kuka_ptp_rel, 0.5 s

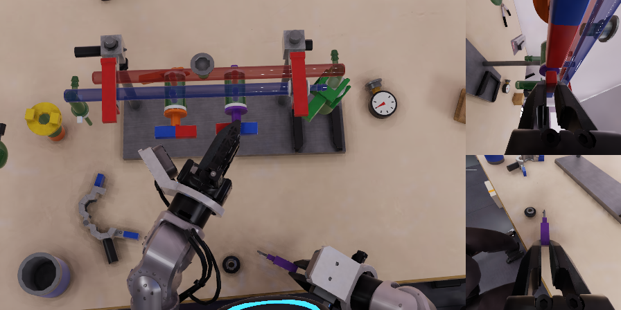R joints 12 -50 5 -57 29 48 26, 167 -67 49, 40 69 -60, 87 -50 -1, 11. L joints -22 -3 -3 -29 -101 21 39, 332 10 184, 85 -53 2, -3 1 100, 11. Camera 82 29 927, 28 -2 -96, -6 -100 0

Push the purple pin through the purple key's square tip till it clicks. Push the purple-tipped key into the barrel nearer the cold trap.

R: PTP_REL {A1 10.55, A2 -0.98, A3 -6.99, A4 6.87, A5 -7.04, A6 -27.84, A7 9.53}
R: GRIP(0.0)
L: PTP_REL {A1 0.40, A2 0.00, A3 -0.13, A4 -0.33, A5 -0.25, A6 0.34, A7 -0.09}
L: GRIP(0.0)
